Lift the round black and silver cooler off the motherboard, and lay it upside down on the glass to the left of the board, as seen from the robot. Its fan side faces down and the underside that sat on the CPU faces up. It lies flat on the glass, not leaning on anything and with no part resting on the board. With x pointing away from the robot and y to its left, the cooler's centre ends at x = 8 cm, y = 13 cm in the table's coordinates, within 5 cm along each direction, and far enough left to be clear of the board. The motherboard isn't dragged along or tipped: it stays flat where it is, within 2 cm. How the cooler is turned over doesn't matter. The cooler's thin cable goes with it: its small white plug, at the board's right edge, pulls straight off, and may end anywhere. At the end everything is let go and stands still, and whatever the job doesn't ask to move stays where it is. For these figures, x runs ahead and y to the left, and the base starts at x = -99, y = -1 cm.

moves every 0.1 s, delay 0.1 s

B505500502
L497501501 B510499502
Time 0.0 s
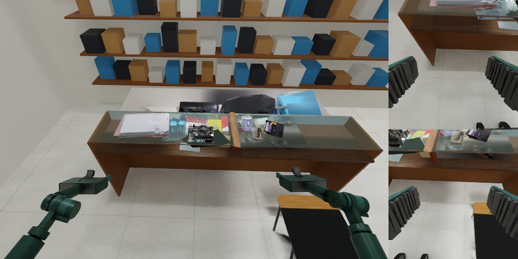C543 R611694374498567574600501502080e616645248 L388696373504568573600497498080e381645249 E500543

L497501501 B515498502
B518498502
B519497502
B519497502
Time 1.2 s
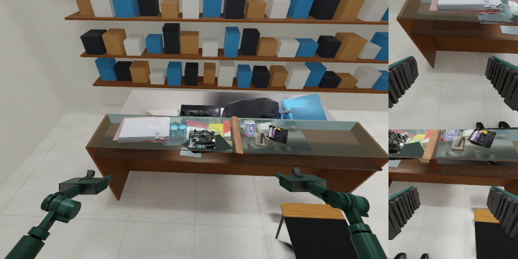C544 R609696377496567574600501504080e617647251 L386699372502569573600497500080e382647246 E500543

B519497503
B519497503
B519497502
B518496502
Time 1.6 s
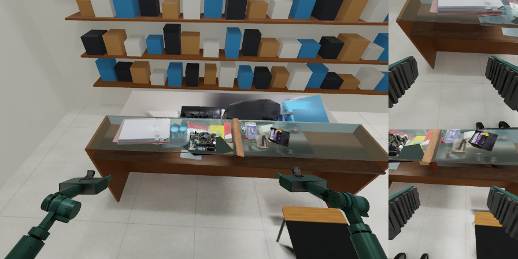C543 R610693379497567574600501503080e616644252 L386696376503569573600497499080e381644250 E500543

B518496502
B518496502
B519496502
B519497503
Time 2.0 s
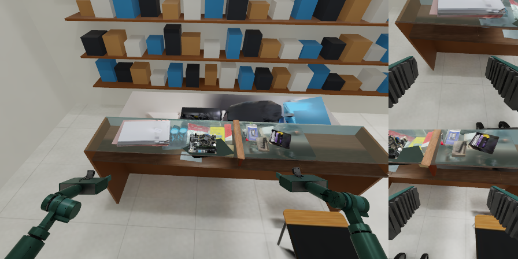C544 R613695376497567574600501503080e620646249 L390698372503569573600497499080e385646247 E500543

B519497503
B519497503
B519496502
B519496502
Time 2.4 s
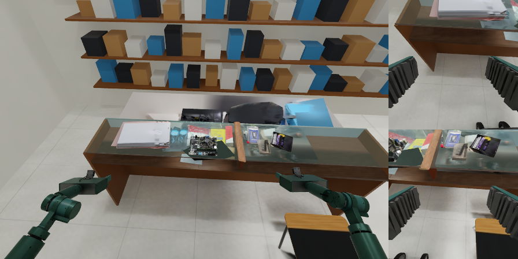C543 R613696378498567574600501502080e619647252 L390699376503569573600497498080e383647251 E500543

B519496502
B518497503
B518497503
B518497502
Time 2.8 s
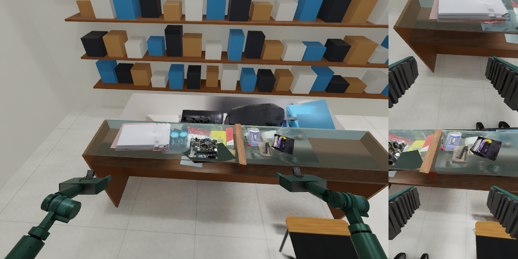C543 R612695377497567574600501503080e619646251 L389698375503569573600497499080e383646249 E500543

B519496502
B519496503
B519496503
B519496503
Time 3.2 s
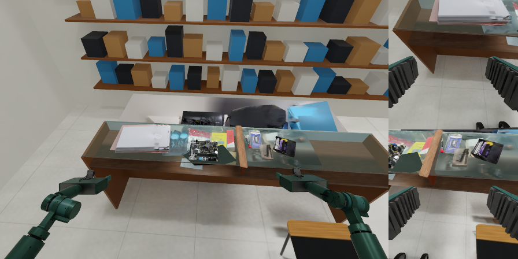C543 R610695377498567574600501502080e616646250 L387697375503569573600497498080e381645250 E500543

B519497502
B519497502
B519497502
B518496503
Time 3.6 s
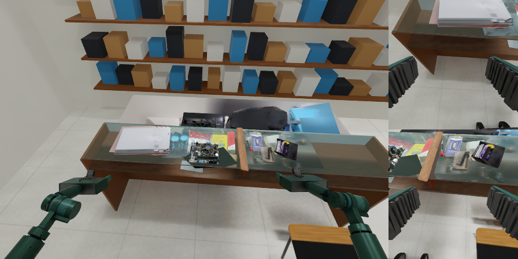C543 R611692378497567574600501502080e617643251 L387694376503569573600497498080e381643250 E500543

B518496503
B518496502
B519497502
B519497502
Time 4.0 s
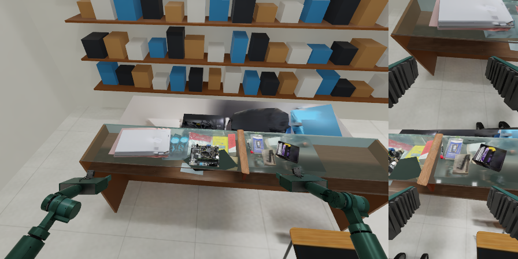C544 R608699377497567574600501503080e615650250 L385702374503569573600497499080e379650248 E500543

B519497503
B519496503
B519496502
B519496502
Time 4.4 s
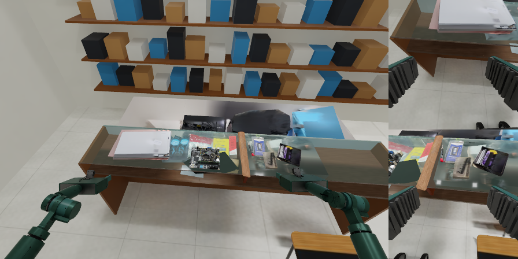C543 R614694378497567574600501503080e621645251 L390697374503569573600497499080e385645248 E500543

B519497502
B518497503
B518497503
B518496503
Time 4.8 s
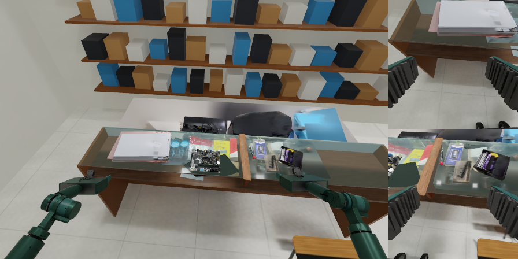C543 R610698377497567574600501503080e617649250 L387700374503569573600497499080e382648248 E500543

B518496502
B519496502
B519496503
B519497503
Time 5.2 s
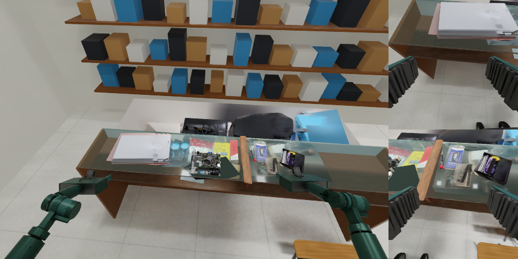C543 R611695379497567574600501503080e618646252 L388697375503569573600497499080e383645249 E500543

B519497502
B519497502
B519496502
B519496503
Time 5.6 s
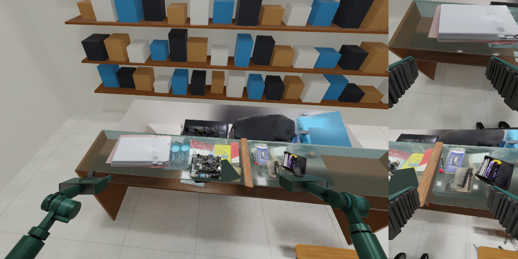C544 R607696378497567574600501503080e614647252 L384699375503569573600497499080e379647249 E500543

B518496503
B518496502
B518497502
B519497502
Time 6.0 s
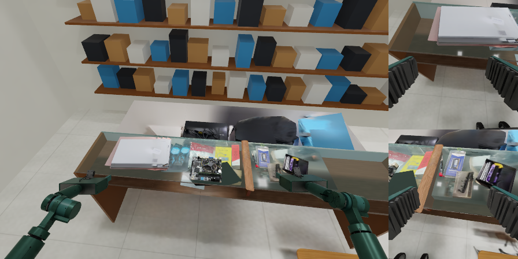C543 R609693375498567574600501502080e614644249 L385696374504569573600497497080e378644249 E500543

B519497503
B519497503
B519496503
B518496502
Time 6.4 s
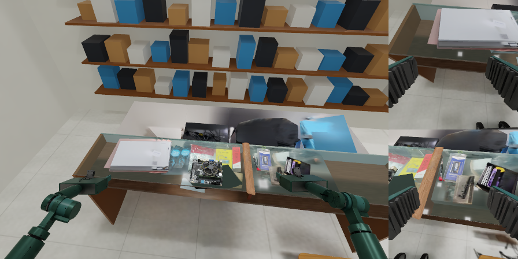C542 R611691379498567574600501502080e617642253 L388694378503569573600497498080e382642253 E500543

B518496502
B518496503
B519497503
B519497502
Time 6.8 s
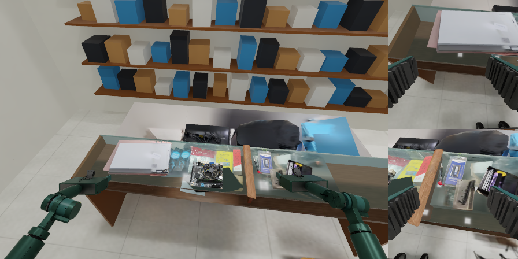C542 R616692376497567574600501503080e623643250 L393695373503569573600497499080e387643248 E500543

B519497502
B519496502
B518496503
B518496503
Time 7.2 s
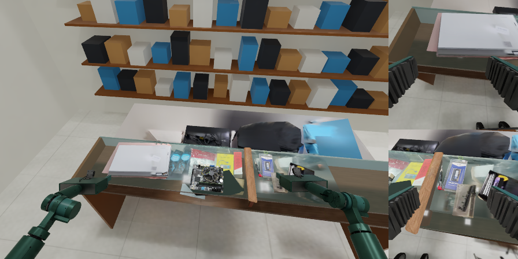C543 R612698380497567574600501502080e618649254 L389701378503569573600497498080e383649253 E500543

B518496502
B519497502
B519497503
B519497503
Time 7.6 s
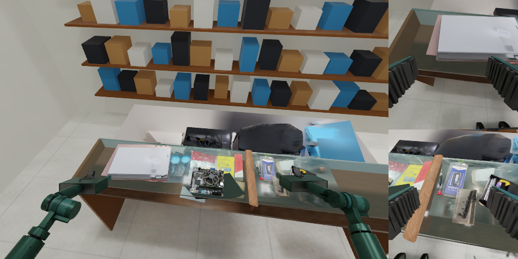C544 R610695376498567574600501502080e616646250 L387698375503569573600497498080e380646249 E500543

B519497503
B519496502
B519496502
B518496502
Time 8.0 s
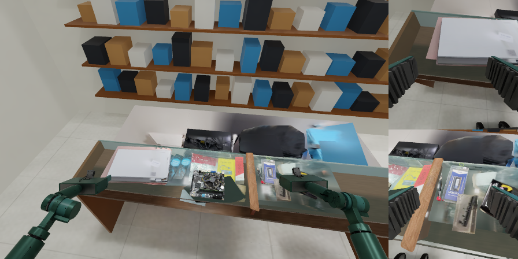C544 R613695378497567574600501503080e620646251 L389698374503569573600497499080e384646248 E500543

B518496503
B518497503
B518497503
B519497502
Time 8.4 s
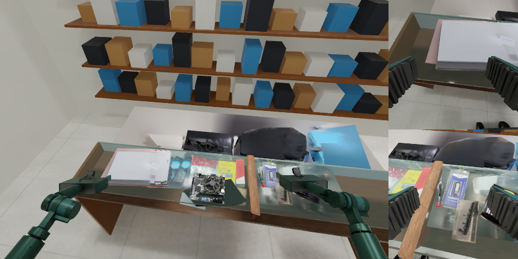C543 R611687379497567574600501503080e618638253 L388690376503569573600497499080e383638251 E500543

B519497502
B519496502
B519496502
B519496503
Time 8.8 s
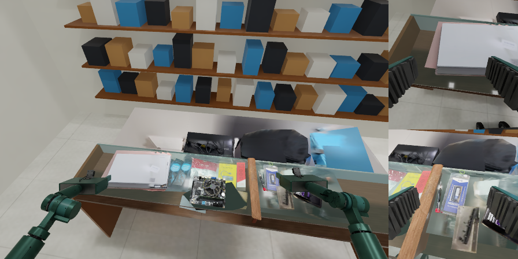C544 R611694377497567574600501502080e617645250 L388697374503569573600497498080e382645249 E500543

B519496503
B519497503
B518497502
B518497502
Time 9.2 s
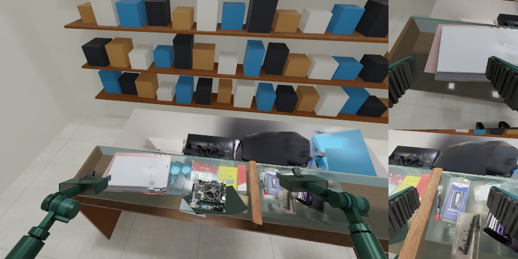C543 R612693378497567574600501503080e619644251 L389696375503569573600497499080e384644249 E500543

B518497502
B519497503
B519496503
B519496502
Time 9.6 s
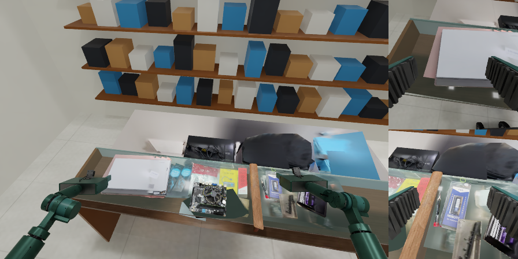C544 R613698375497567574600501503080e619649249 L390700373503569573600497498080e384648247 E500543

B519496502
B518497503
B518497503
B518497502
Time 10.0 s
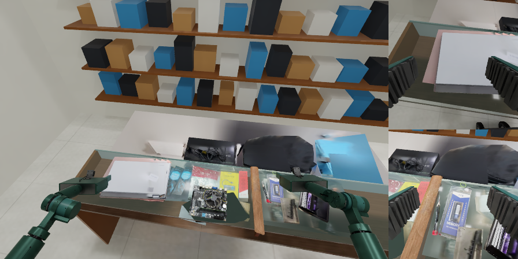C544 R612695375497567574600501503080e619646249 L389698372503569573600497499080e383646247 E500543

B519497502
B519497502
B519496502
B519496503
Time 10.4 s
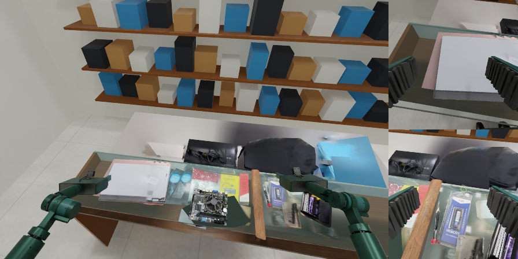C544 R614695379497567574600501502080e620646252 L391698377503569573600497498080e385646251 E500543

B518497503
B518497503
B518497502
B519497502
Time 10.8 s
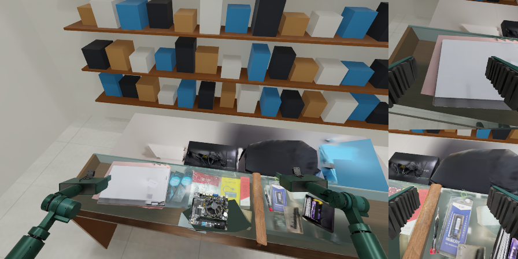C543 R607693376497567574600501502080e613644250 L384696374503569573600497498080e378644249 E500543

B519497502
B519497502
B519497503
B519497503
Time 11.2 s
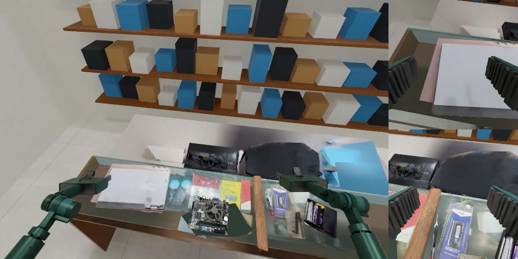C544 R612696376497567574600501502080e618647250 L389699374503569573600497498080e383647249 E500543

B519497503
B518497502
B518497502
B518497502
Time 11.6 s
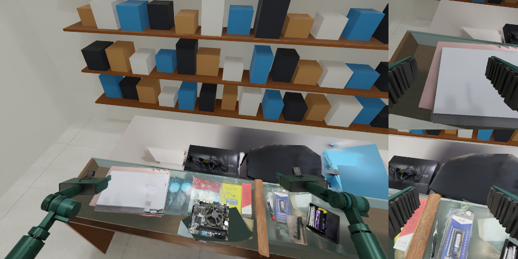C543 R614693378497567574600501503080e621644252 L391696375503569573600497499080e386644249 E500543

B519497502
B519497503
B519497503
B519497503
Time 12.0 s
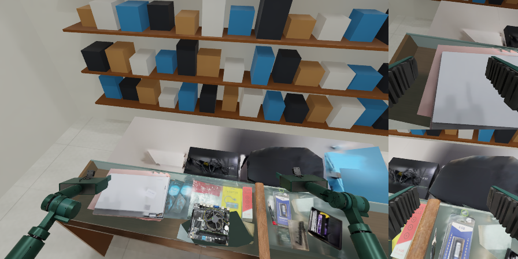C544 R608695373498567574600501502080e614646246 L385698371503569573600497498080e379646245 E500543

B519497502
B518497502
B518497502
B518497503
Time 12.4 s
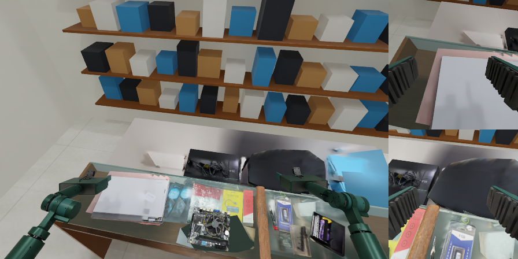C544 R610699378498567574600501501080e615650251 L387701378504569573600497497080e380649252 E500543

B519498503
B519498502
B519498502
B519498503
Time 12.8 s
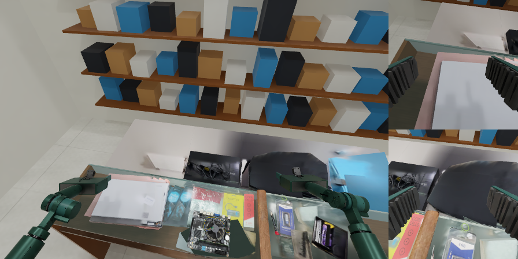C544 R612696374498567574600501501080e617647247 L389699374504569573600497497080e381647248 E500543

B519498503
B519498502
B519498502
B519498502
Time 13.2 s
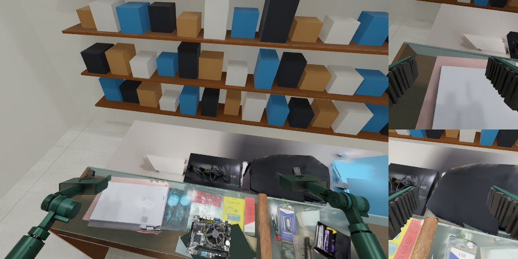C544 R606695377498567574600501502080e611646250 L383698376504569573600497498080e376646250 E500543

B519498503
B519498503
B514499502
B509500501
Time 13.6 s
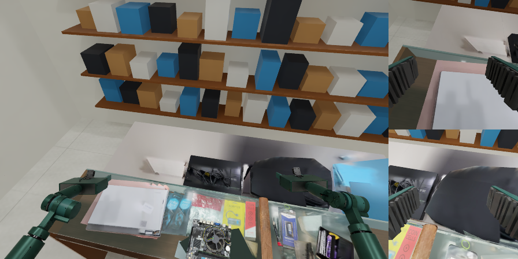C544 R611694376497567574600501503080e617645249 L388697373503569573600497499080e382645247 E500543

hold
hold
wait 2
R499503499499501501500e498500501
R495511496495504505500e492501504
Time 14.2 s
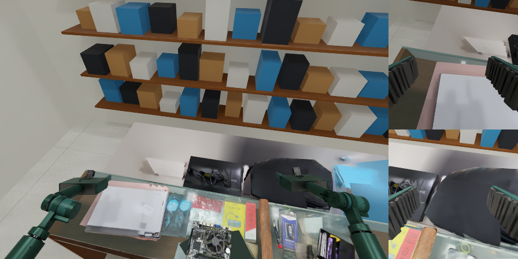C544 R611695375497567574600501502080e616646250 L387697372503569573600497499080e382645247 E500543

R488522491490508509500e483502509
R480530487486512513500e475501514
R471534481482515516500e469500517
R461535476478518518500e464499520
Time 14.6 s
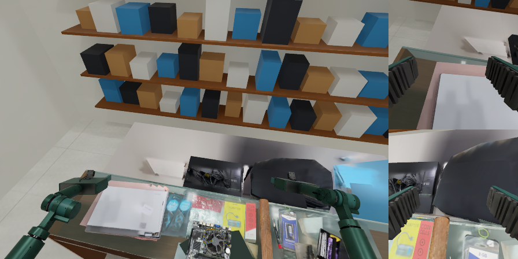C544 R602707369495581558597519482080e607646255 L387697372503569573600497499080e382645247 E500543

R451532470476519518500e461496523
R442526465474519518500e458493523
R435519460472519517500e458490523
R431508457472518515500e458487522
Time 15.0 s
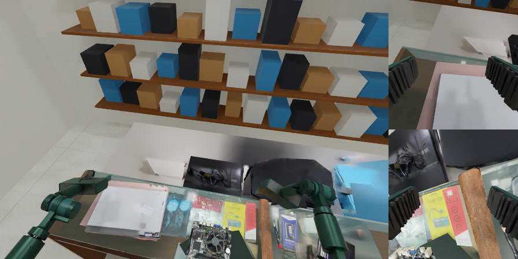C544 R579720353483596524578528445080e590643264 L387697372503569573600497499080e382645247 E500543

R431498456472516512500e460485520
R436490459474513509500e464484519
R443485462477510507500e468484515
R454483468481508504500e474486512
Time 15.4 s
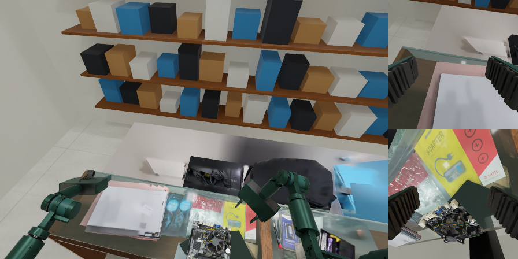C544 R552717334471595490561510421080e575637272 L387697372503569573600497499080e382645247 E500543

R467485477486506502500e482489509
R482491487492503501500e490493505
R493496495497501501500e496497502
R499499499
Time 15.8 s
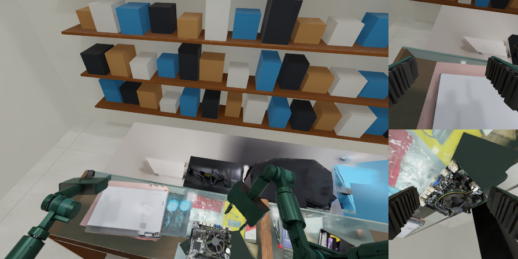C544 R542712327468592479556500417080e569634274 L387697372503569573600497499080e382645247 E500543

hold
hold
hold
R499505498500500500460
R499511496500500500460
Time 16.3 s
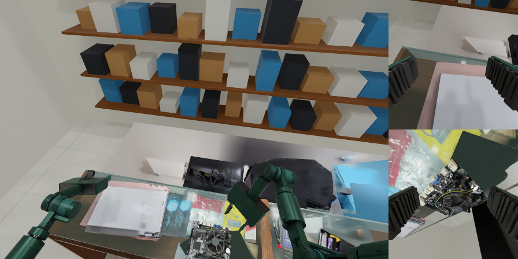C544 R542713327468592479556500417070e569634274 L387697372503569573600497499080e382645247 E500543

R499513494500500500460
R499513494500500500468e515508496
R499513494500500499480e519509497
R502511496500500499491
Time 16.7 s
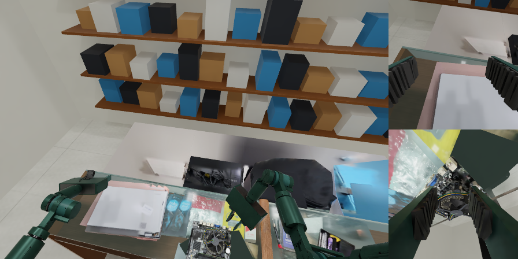C544 R541718325469593479556500417031e572635273 L387697372503569573600497499080e382645247 E500543

R499510497
R496511497
R496511497e510503501
R497510498e512504502
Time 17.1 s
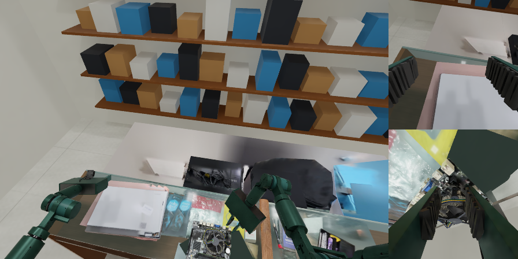C544 R539723324468592479555500417028e574637273 L387697372503569573600497499080e382645247 E500543

R499510498
R498508498
R498507498
R498506499
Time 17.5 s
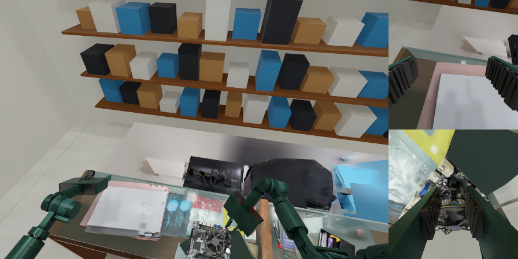C544 R539727322468592479555500417028e577637273 L387697372503569573600497499080e382645247 E500543

R498506499e510502503
R498505499e511503503
R500505500
R499504500
